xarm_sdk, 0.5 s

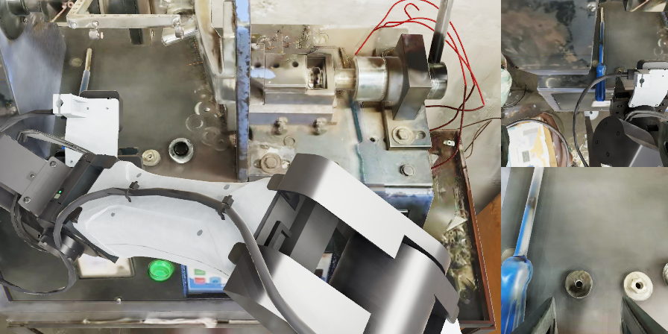R 324 173 368, 70 2 -71, 4 -100 0, 42. L 276 277 629, 46 1 -89, 1 -100 0, 98. Camera 3 17 1019, 43 -2 -90, 0 -100 2
right.set_servo_cartesian([324.2, 173.1, 367.8, 179.8, -44.4, 2.3])
right.set_gripper_position(363)
left.set_servo_cartesian([275.7, 276.6, 629.5, -179.8, -27.1, 0.8])
left.set_gripper_position(850)

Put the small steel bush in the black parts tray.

right.set_servo_cartesian([335.8, 176.0, 354.5, 179.8, -44.3, 1.7])
right.set_gripper_position(360)
